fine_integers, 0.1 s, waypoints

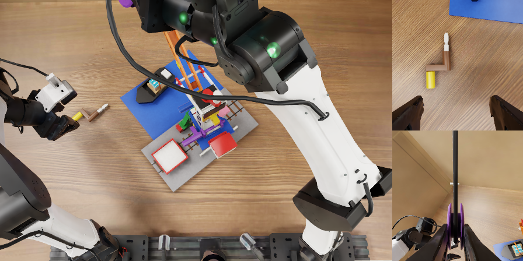R 387 111 482, 62 70 -34, 48 -69 -55, 15. L 322 355 114, 24 -40 -89, -73 -67 10, 62. Camera 29 21 890, 31 1 -95, -1 -100 -1
38714,11123,48220,-20767,-2368,-10831,1548,32219,35546,11379,25806,-11010,5607,6213

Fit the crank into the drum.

39434,7399,48764,-21851,-3023,-12459,0,34617,36268,11575,26914,-11851,5083,6270
